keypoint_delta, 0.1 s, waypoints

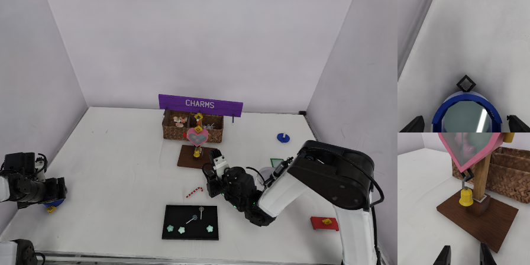R 47 619 495, -50 27 82, 86 0 51, 27. L -480 659 421, -16 86 49, 95 0 31, 83. Camera 691, 1 67 75, 100 -2 0

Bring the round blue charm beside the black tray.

R500500500504500502496500498 L500516498506501498498502494
